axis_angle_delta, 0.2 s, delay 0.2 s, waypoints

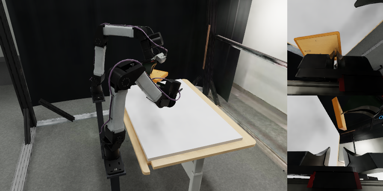R 347 -42 150, 8 98 -16, 45 11 88, 45. L 311 117 196, 22 -32 -92, -82 -58 0, 6. Camera -74 -1043 731, 25 83 -49, 96 -29 0

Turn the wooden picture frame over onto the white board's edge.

right position: 0.4 3.5 1.2; rotation: 0.27 -0.78 0.56 20.4; gripper: 4.4
left position: 0.0 0.0 -0.1; rotation: 0.46 -0.10 0.88 0.9; gripper: 0.0
